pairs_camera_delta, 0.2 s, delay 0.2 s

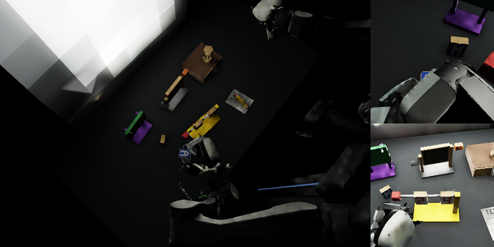R 320 -372 965, -19 35 92, -36 -89 27, 54, tips -47 -112 68, -47 -33 74, -30 -74 2, -42 -74 -12, -52 -71 -29. L 1 117 964, -73 11 68, 7 -97 24, 32, tips 10 -98 78, 11 -40 79, 18 -73 14, 36 -72 6, 55 -70 -2. Camera 1011, 0 -29 -96

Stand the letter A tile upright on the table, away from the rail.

R: position x=+0 y=+0 z=+0 rotation rx=+0.1 ry=+0.0 rz=+0.0 grip=+6 thumb thumb_x=+0 thumb_y=+1 thumb_z=+0 index index_x=+0 index_y=+0 index_z=+0 | L: position x=-6 y=+21 z=-19 rotation rx=+9.2 ry=+5.6 rz=-13.0 grip=-32 thumb thumb_x=+0 thumb_y=+0 thumb_z=+0
